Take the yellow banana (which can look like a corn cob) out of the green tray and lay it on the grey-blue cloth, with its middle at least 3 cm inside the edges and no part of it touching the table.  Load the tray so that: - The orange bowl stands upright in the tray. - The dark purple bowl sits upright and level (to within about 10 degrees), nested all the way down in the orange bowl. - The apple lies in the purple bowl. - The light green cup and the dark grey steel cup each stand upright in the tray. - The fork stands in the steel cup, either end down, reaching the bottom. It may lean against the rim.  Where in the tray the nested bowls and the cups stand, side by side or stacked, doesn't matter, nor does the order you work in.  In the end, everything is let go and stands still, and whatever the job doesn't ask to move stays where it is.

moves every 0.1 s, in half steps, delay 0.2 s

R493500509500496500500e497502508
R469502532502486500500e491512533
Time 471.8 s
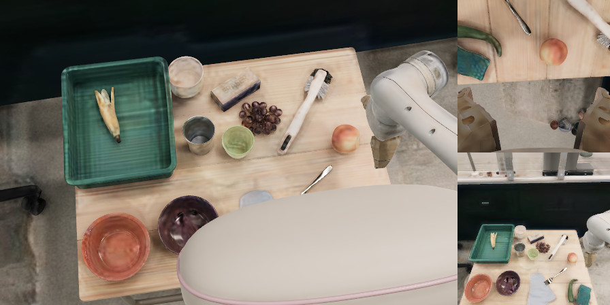C567 R581784389497599512514513402150e612685297

R435506565504472501500e478524565
R397514591504460501500e460538597
R359522609506450499500e440548624
R323530618506440499500e417560641
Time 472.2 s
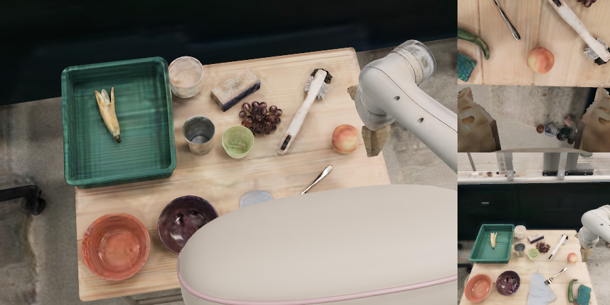C567 R573784398495599514528515405150e609688305

R293536617507432497500e389568651
R266546611507428497500e361574650
R243556591505426495500e336580642
R228566569506426491500e312586626
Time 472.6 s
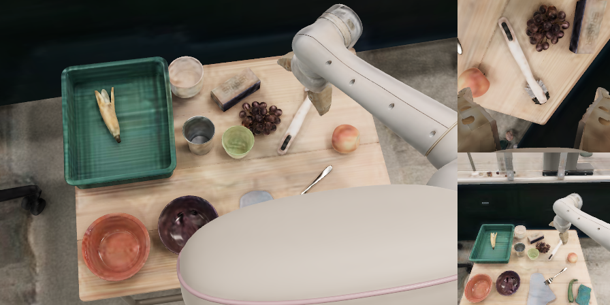C567 R538789422491598517567519428150e591700331

R220574543504426490500e297588606
R224578517504428488500e289586578
R234580493504432486500e287582552
R252578469504436486500e297578527
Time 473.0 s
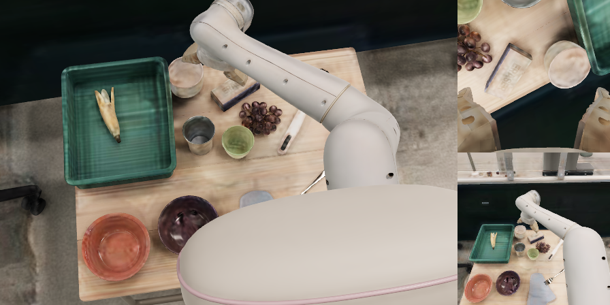C567 R487800436489598516595515474150e556716354

R282572456504442486500e317572506
R314566448502450486500e339562491
R348556448502460488500e367552483
R391542457503470492500e405538483
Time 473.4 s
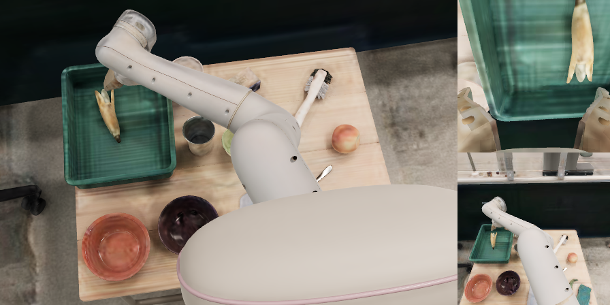C567 R442814432492598515598506518150e519730359

R438526472501484496500e447522488
R476510488e477510494
R494502497
hold
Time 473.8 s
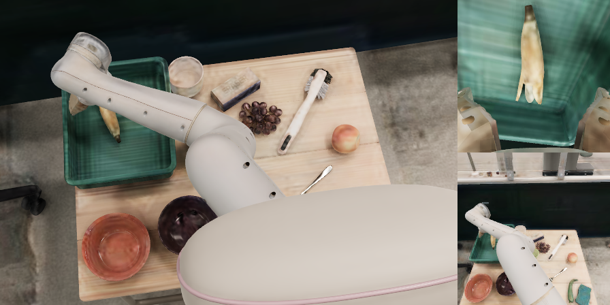C567 R423821425494599515594501535150e501737357

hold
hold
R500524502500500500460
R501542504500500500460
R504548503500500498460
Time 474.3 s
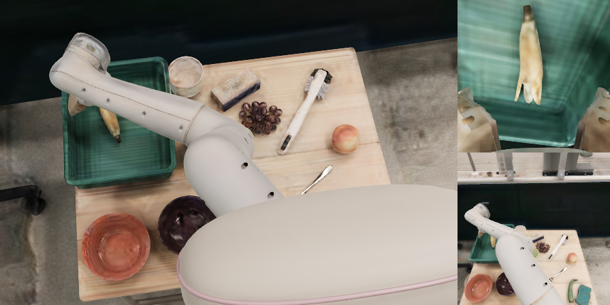C567 R423821425494599515594501535143e501738357

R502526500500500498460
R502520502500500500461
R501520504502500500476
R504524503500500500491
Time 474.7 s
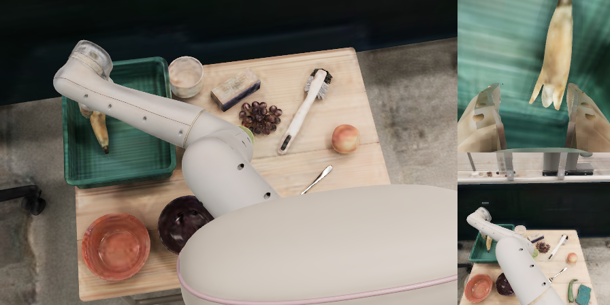C567 R423828425494599515594501535074e500742357

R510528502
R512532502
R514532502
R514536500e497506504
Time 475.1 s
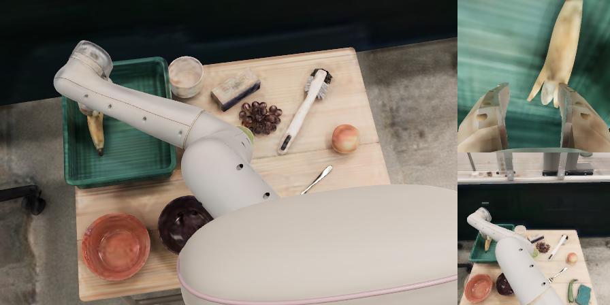C567 R422829426492598516594502535067e500742357

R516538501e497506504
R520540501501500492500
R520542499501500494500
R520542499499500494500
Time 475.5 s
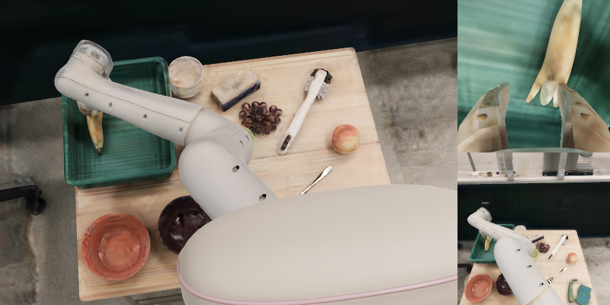C567 R421829426491598515594503535067e499741357

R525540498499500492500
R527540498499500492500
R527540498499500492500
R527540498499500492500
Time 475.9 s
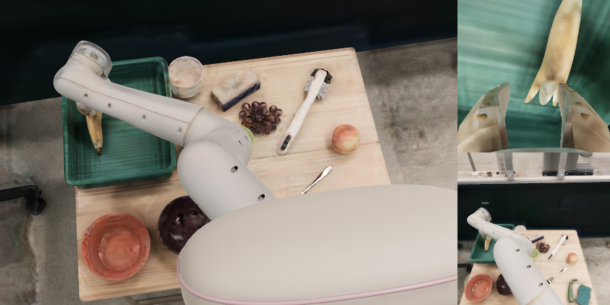C567 R420829427490598516594504535067e499741357

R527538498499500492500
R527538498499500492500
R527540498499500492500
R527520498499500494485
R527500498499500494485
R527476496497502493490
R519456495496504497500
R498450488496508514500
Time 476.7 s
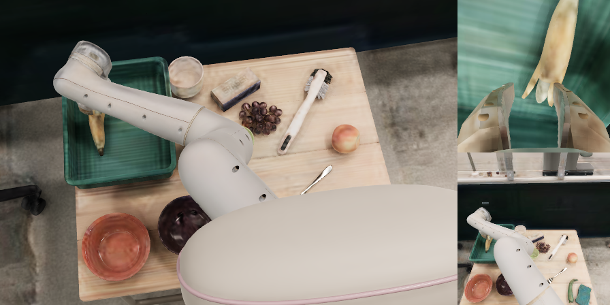C567 R422828426492598516594502535054e500740357

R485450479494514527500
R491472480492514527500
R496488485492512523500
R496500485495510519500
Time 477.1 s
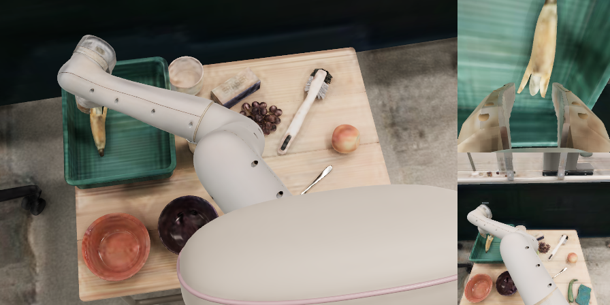C567 R420821422483598513595513529052e506735358

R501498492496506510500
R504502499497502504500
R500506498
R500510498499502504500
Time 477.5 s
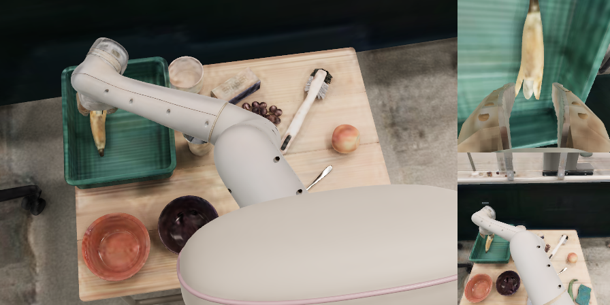C567 R419821420473596511594524523052e514734359

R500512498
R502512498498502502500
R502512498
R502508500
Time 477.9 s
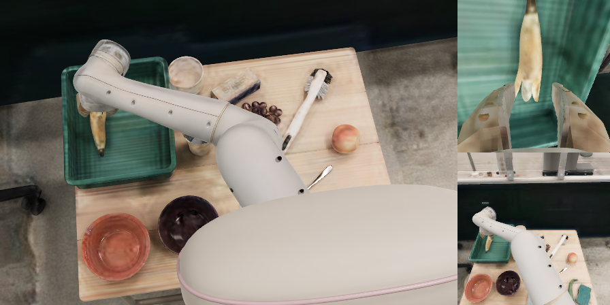C567 R419822419471595510594526522052e515735359

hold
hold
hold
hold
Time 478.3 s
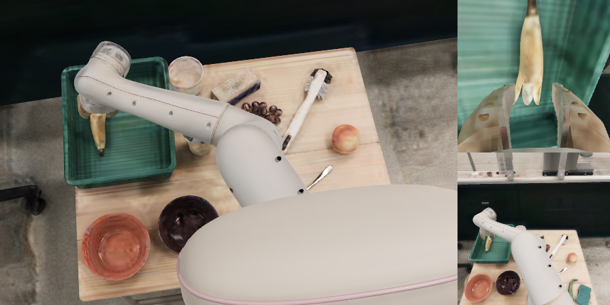C567 R419823419471595510594526522052e515736359

R500516498500504502505
R501528496500504502505
R503534492500502500500
R501520496
R501516496
R501516496500502500500
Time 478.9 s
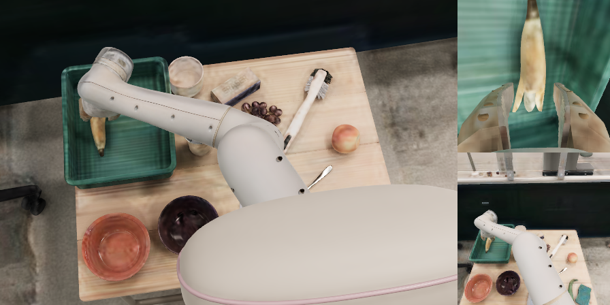C567 R419828419470595511594528519056e515738360

R501518496
R501516496
R500512498500502498500
R501512496
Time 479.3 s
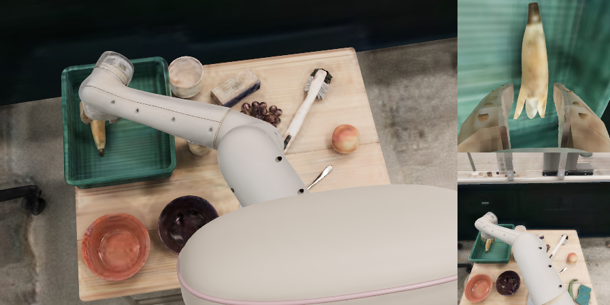C567 R419831418470595511594528518056e515739360

R499512496
R497512495
R496508497
R498504498
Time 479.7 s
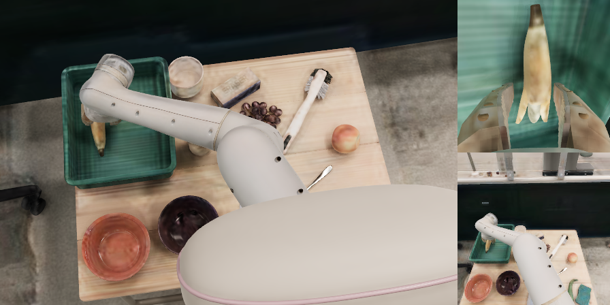C567 R419833418470595511595528517056e515740360

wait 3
R498506500
R496510499
R496512497
R500500500
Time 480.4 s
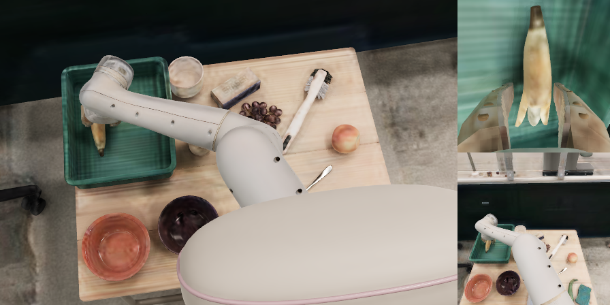C567 R419834418471595511595527517056e515741360

hold
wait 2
R500496500500500500460
R500492500500500500460
R500494500500500500460
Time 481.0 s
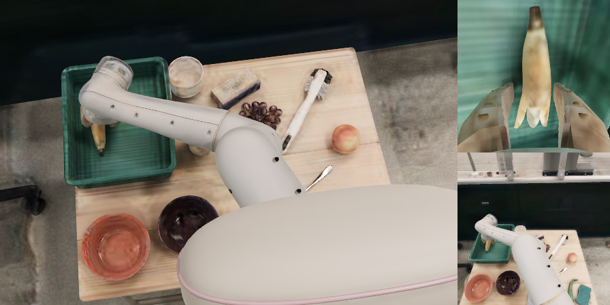C567 R418834418471595511595527517050e514741360

R500496500500500500466
R498496500500500500466
R498496500500500500466
hold
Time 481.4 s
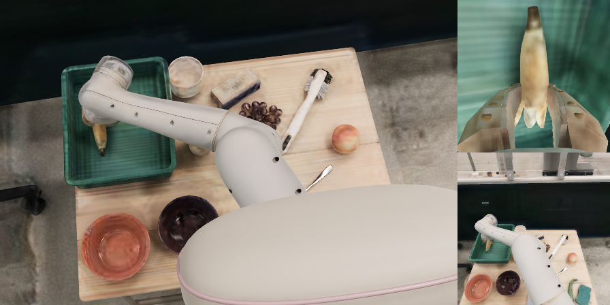C567 R418834418471595511595527517034e514741360

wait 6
R506482501
R510466502
R511446506
R509436506
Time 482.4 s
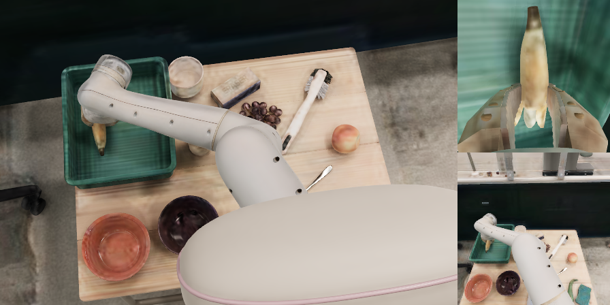C567 R419830418471595511595527517034e515738360

R512428502
R514428500
R530436493
R543446484
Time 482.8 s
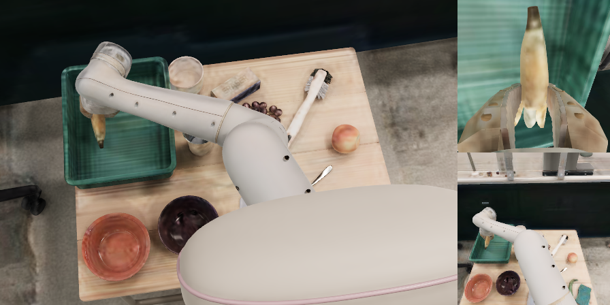C567 R421819418471595511595527517034e518732359

R556456478
R561462475
R563468471
R565472472502504502490
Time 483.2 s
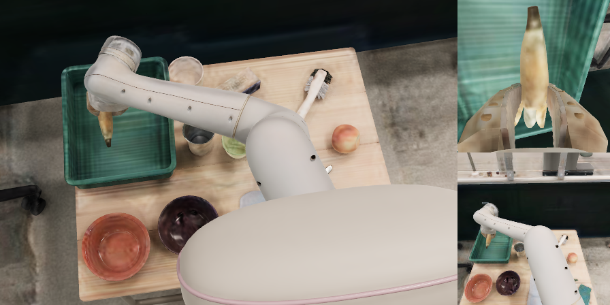C567 R429809413471595511595527517034e528724358

R565478472
R565482470
R566484468
R564486468
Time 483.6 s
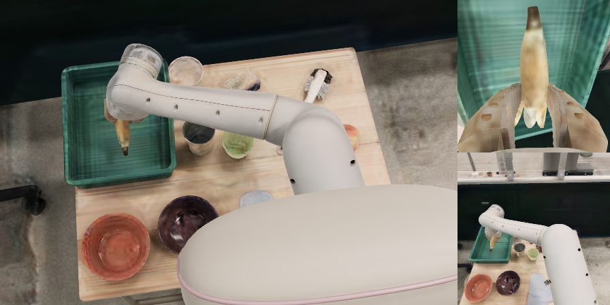C567 R441805405471595511595527516034e543717356

R564490468
R564492466500502500490
R566492466
R564492466
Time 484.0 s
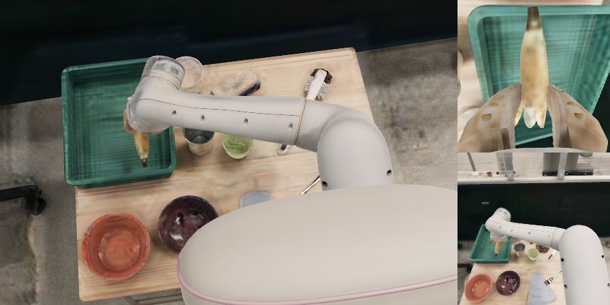C567 R453803398471595511595527516034e556712352

R562496463500504500490
R562498463
R562498463
R565500462
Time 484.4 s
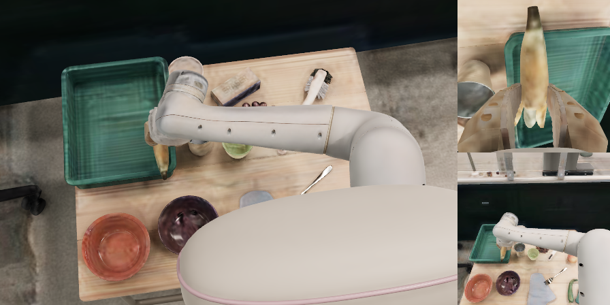C567 R465803390471595511595527514034e568708346

R565502462
R562502463
R562502463502504500490
R561504461
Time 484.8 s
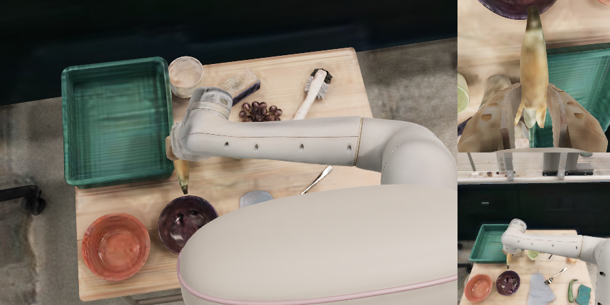C567 R477803381471595511595527514034e579705340

R563506461
R562508463
R562510463
R561510461
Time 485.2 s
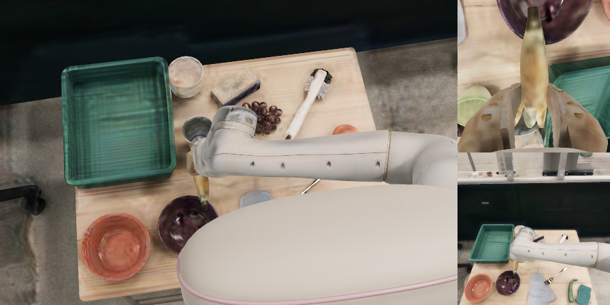C567 R489805373471595512595527513034e589702332

R561512461
R561514461500504500490
R561518461
R559518463
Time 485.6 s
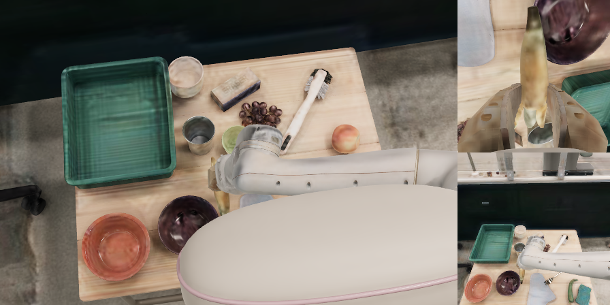C567 R500808365472595512595527513034e598700323

R557520462
R557524462
R556530464
R554534466
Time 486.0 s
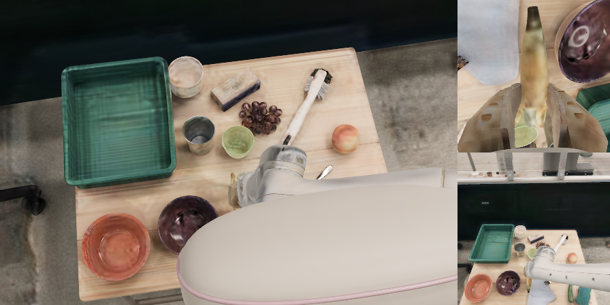C567 R513813355472595512596527512034e607699314

R545542469500502500490
R536546475
R525536482
R514532490
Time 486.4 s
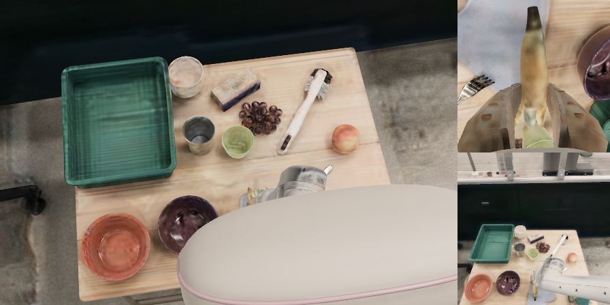C567 R521819350472595513596527512034e612700309

R505532497
R501530496
R499526496
R499518496
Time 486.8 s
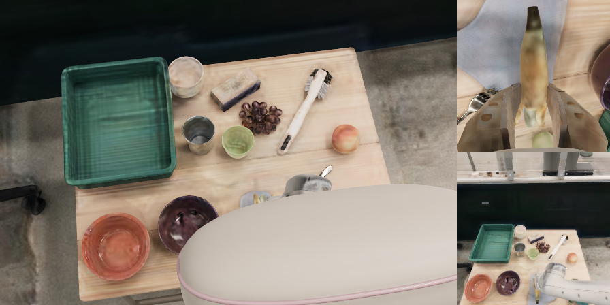C567 R524825349472595513596527511034e614703309

R499514496
R498512498
R498514498
R498514498
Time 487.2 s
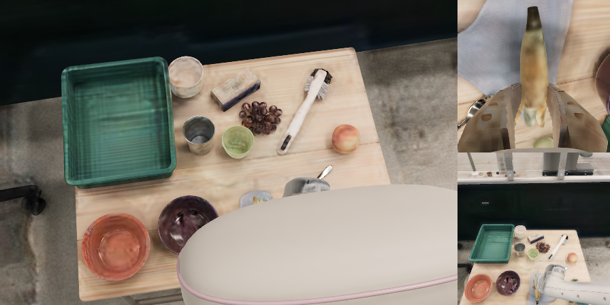C567 R524828349472595513596527511034e614706311

R498512498
R498512498
R498510498
R498506498
